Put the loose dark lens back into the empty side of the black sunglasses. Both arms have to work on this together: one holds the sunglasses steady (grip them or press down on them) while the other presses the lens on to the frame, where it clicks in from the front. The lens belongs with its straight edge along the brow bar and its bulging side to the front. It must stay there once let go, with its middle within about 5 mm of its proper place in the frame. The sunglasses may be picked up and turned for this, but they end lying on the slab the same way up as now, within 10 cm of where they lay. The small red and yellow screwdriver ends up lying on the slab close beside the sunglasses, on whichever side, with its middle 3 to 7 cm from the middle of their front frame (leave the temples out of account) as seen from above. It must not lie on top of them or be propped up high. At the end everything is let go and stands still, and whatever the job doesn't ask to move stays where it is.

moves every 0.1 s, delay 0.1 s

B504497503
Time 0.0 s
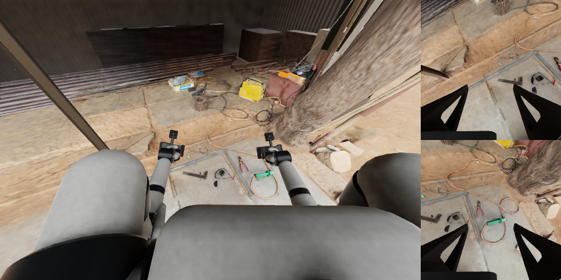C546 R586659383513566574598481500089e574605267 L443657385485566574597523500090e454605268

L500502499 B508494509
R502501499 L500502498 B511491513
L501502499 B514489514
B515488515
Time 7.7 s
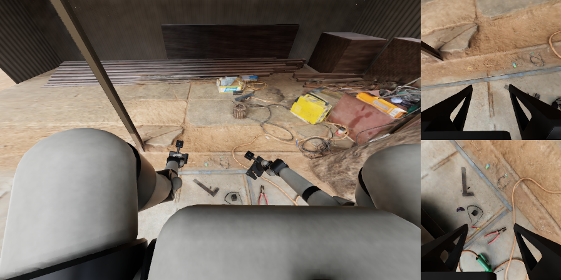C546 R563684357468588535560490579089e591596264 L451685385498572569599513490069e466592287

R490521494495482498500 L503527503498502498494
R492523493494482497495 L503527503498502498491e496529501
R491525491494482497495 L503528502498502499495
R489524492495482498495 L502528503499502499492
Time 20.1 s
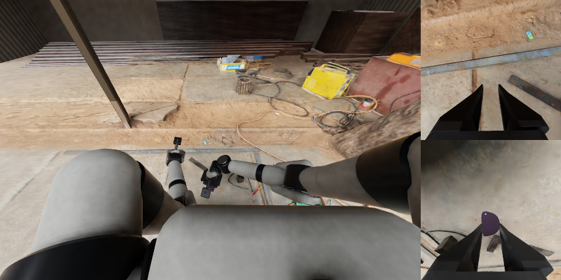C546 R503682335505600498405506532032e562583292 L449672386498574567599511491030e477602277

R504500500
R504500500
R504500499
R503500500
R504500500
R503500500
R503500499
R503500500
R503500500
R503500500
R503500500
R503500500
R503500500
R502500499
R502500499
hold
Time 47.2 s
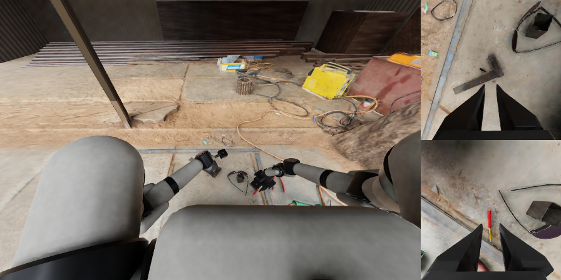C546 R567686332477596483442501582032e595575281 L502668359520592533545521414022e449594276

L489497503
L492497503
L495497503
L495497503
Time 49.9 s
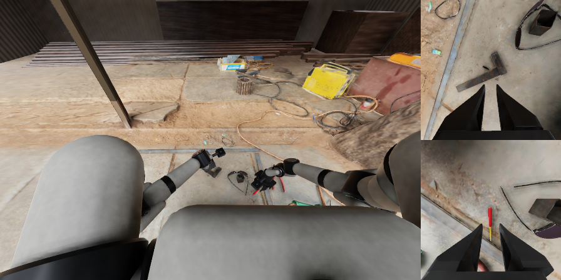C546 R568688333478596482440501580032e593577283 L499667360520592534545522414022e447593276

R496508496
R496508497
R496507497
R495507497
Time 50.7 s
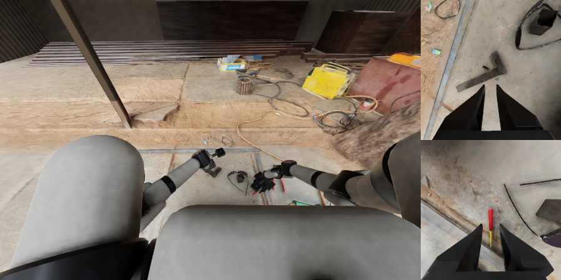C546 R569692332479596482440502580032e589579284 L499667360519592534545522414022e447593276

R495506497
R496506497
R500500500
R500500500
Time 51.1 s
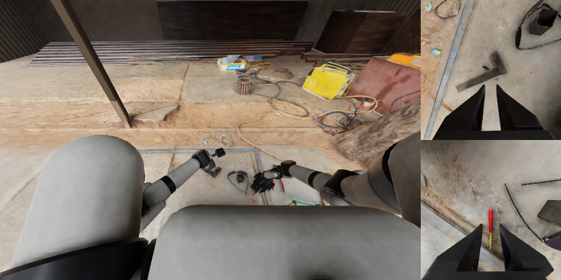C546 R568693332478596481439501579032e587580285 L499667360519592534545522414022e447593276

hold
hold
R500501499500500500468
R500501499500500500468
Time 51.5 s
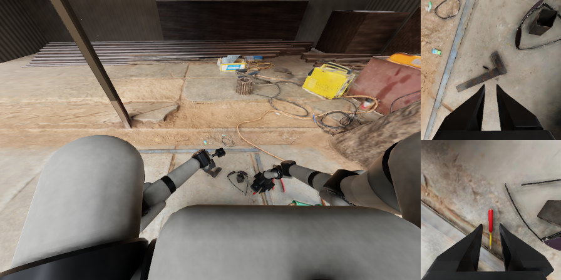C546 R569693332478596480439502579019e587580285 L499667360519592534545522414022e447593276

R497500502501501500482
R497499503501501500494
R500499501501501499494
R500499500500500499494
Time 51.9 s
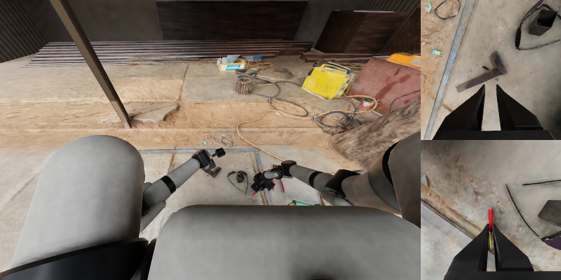C546 R568692332478596481439501579007e588580285 L499667360519592534545522414022e447593276

R501494499
R501489498
R503477500
R506468501
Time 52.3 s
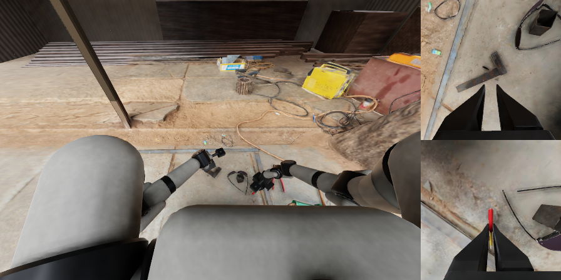C546 R566688331477595481439501579007e592577283 L499667360519592534545522414022e447593276

R508478502
R509492501
R505501497
R502502496
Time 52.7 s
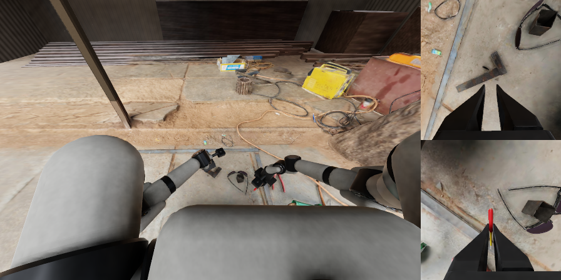C546 R567682334477596483439500579007e597573282 L499667360519592534545522414022e447593276

R502502496
R502502496
R502502496
R502502496
R501501496
R501501497
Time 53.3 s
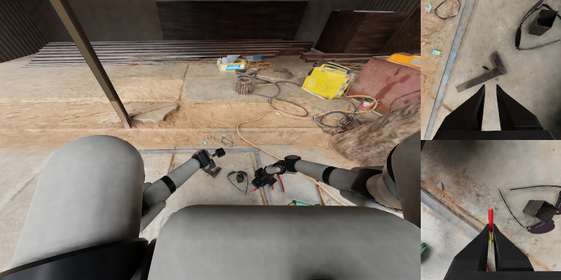C546 R568682333478596482439501579007e597573282 L499667360519592534545522414022e447593276

hold
hold
hold
R498494506500504501494
R496488513500507501494
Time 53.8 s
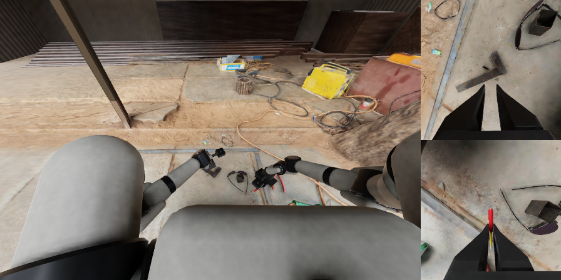C546 R568682333478596482440502580007e597573282 L499667360519592534545522414022e447593276

R494485518501512502494
R493486520501517502494
R495488520501519502494
R495490519500519502494
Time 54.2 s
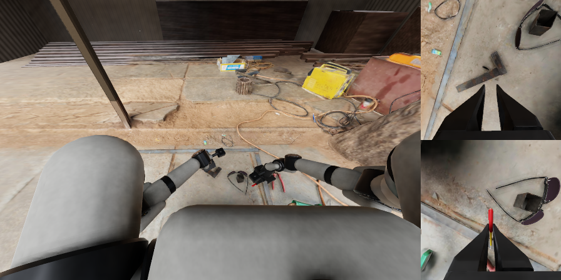C546 R565678339472595487459501591007e598572281 L499667360519592534545522414022e447593276

R493491519500519502494
R492491520501519502494
R490493519501519502494
R491494519501520502494
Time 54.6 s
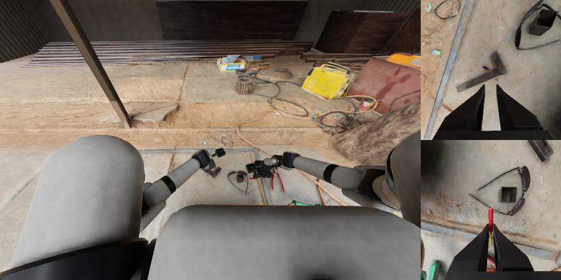C546 R563675346468595495486501599007e598572281 L499667360519592534545522414022e447593276

R490495519501520503494
R488494520502519503494
R486495520502519503494
R484496520501519503494
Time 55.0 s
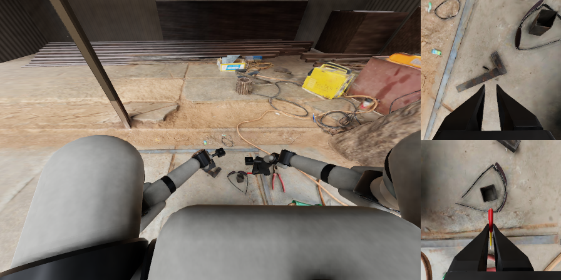C546 R561674353466594505514500599007e597574281 L499667360519592534545522414022e447593276

R485498520501519503494
R485498520501519504494
R485500519501519503494
R486502519501519503494
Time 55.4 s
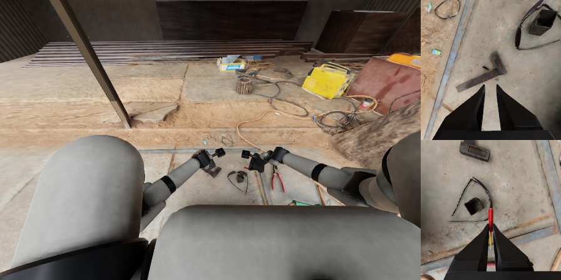C546 R557674360466593515541501591007e593578282 L499667360519592534545522414022e447593276

R485507521501519503494
R484511523501519503494
R483516521500511502494
R481519517500503502494
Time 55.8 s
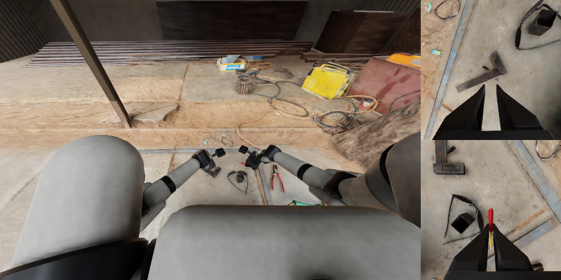C546 R554679368468592522562502579007e583582286 L499667360519592534545522414022e447593276

R486521513
R488519513
R488512510
R485507505
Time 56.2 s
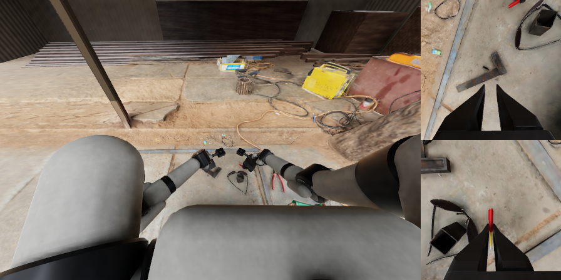C546 R554689370469593522562502578007e570584292 L499667360519592534545522414022e447593276

R487502506
R491502504
R493503500500499501514
R493503498500499501511
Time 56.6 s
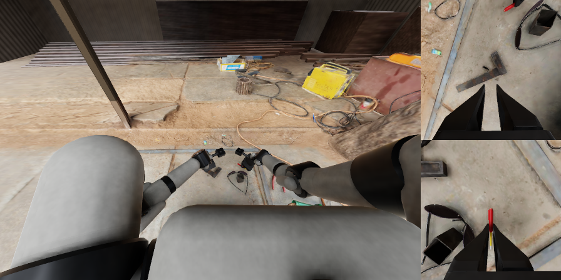C546 R552690372469592523562501579008e565584294 L499667360519592534545522414022e447593276

R493500501501500501509
R495497503
R497494502
R501492501
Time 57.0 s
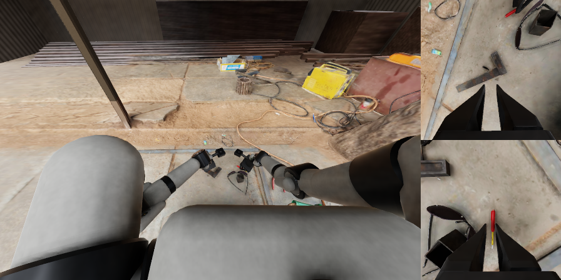C546 R547691370465591522560504580017e566584294 L499667360519592534545522414022e447593276

R514484502
R519478502
R524466503
R528456504
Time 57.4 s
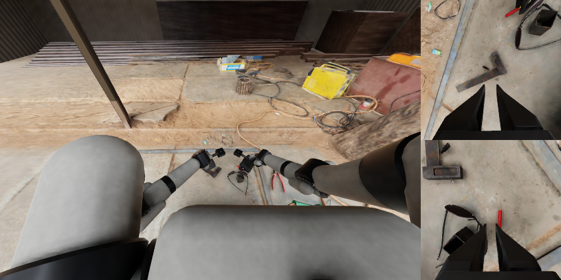C546 R549684368465591522560504580017e576579293 L499667360519592534545522414022e447593276

R532454504
R533456504
R522474503
R510490503
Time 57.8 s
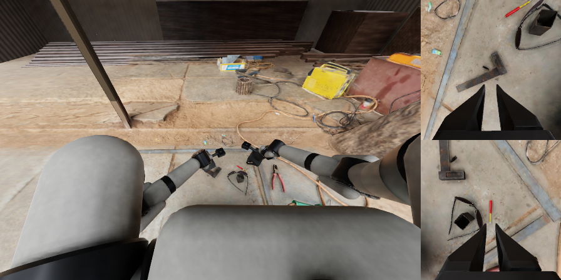C546 R560668369467592523561502579017e590572289 L499667360519592534545522414022e447593276

R501499502
R498500500
R498500500
R498499501
hold
R498500501
R498500501
R498499501
R498499501
R498499501
R498499501
R498500501
hold
R498499501
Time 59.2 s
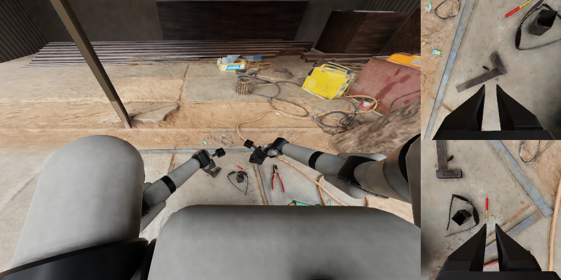C546 R560668369467592523561502579017e591570289 L499667360519592534545522414022e447593276

hold
hold
hold
hold
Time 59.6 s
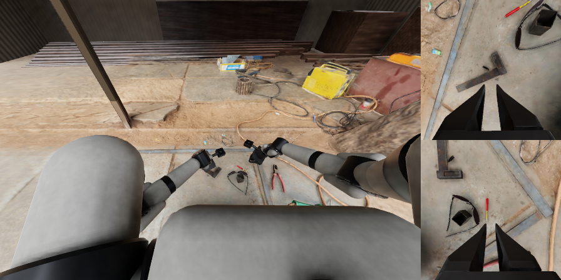C546 R560668369468592524561501579017e591570289 L499667360519592534545522414022e447593276

hold
hold
hold
hold
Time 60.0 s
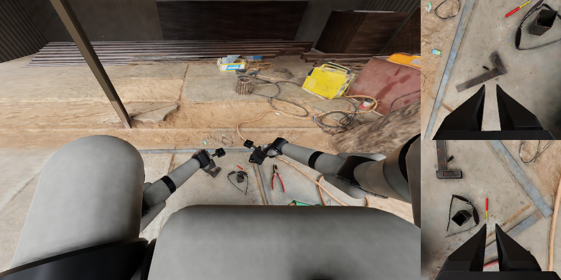C546 R561668369468592524561501579017e591570289 L499667360519592534545522414022e447593276

hold
hold
hold
hold
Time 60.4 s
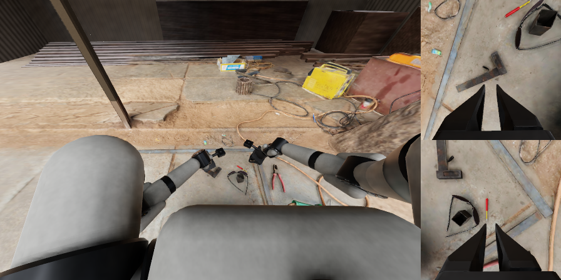C546 R560668369468592524561501579017e591570289 L499667360519592534545522414022e447593276

done
